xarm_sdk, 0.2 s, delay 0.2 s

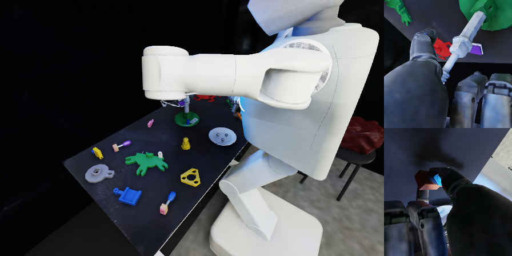R 273 -196 29, -25 17 -95, -60 -80 1, 10, tips -42 -85 197, -42 -104 197, -26 -76 100, -5 -78 93, 13 -85 83. L 494 39 170, -7 -43 -90, 99 10 -13, 85, tips -55 50 199, -58 151 198, -25 77 99, -4 79 94, 15 84 84. Camera -80 660 622, 51 -60 -62, -77 -64 0
right.set_servo_cartesian([273.1, -196.2, 29.1, 179.4, 17.7, -37.0])
right.set_gripper_position(84)
right.move_thumb(-41.9, -85.4, 196.7)
right.move_index(-41.7, -103.6, 197.5)
right.move_middle(-25.7, -75.5, 100.1)
right.move_ring(-4.6, -77.8, 93.4)
right.move_little(13.4, -84.6, 83.3)
left.set_servo_cartesian([494.1, 38.6, 170.1, -172.0, 24.7, 98.9])
left.set_gripper_position(754)
left.move_thumb(-55.1, 50.3, 198.5)
left.move_index(-58.0, 150.8, 198.2)
left.move_middle(-24.6, 76.7, 99.3)
left.move_ring(-4.4, 78.7, 94.3)
left.move_little(14.9, 84.1, 84.1)

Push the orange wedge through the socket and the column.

right.set_servo_cartesian([272.5, -197.0, 42.9, 179.4, 17.7, -36.9])
right.set_gripper_position(0)
right.move_thumb(-42.2, -84.7, 197.0)
left.set_servo_cartesian([495.9, 42.4, 149.4, -173.1, 28.6, 99.3])
left.set_gripper_position(544)
left.move_thumb(-50.3, 61.9, 199.1)
left.move_index(-51.3, 135.5, 199.9)
